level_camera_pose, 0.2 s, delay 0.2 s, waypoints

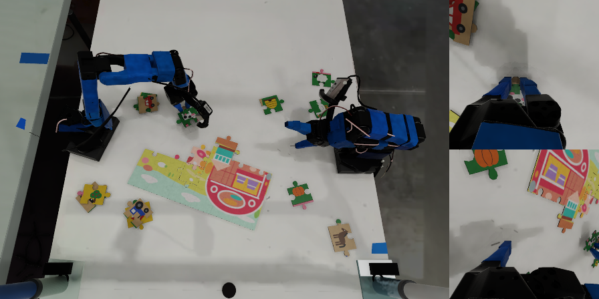R 168 578 245, -58 82 3, -82 -58 -1, 114. L -89 602 361, -2 100 -1, 87 2 50, 10. Camera 636, 1 93 37, 100 -1 0
R542645311442582503418442499114 L478651340498600499587502550010

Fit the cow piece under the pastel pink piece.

L492649331497600499600503494009
